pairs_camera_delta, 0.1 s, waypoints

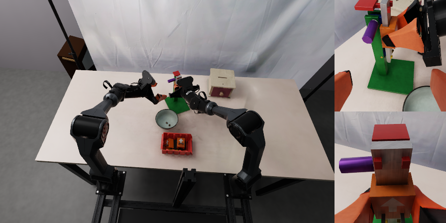R 64 -138 999, -34 -48 81, 93 -30 21, 39. L -41 -106 936, 73 -10 68, 52 72 -46, 90. Camera 943, 2 -54 -84

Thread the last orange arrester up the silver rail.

R: position x=+1 y=-12 z=-11 rotation rx=+0.2 ry=+0.1 rz=+0.9 grip=-39 | L: position x=+0 y=-1 z=-1 rotation rx=-0.2 ry=+0.0 rz=+0.1 grip=+1
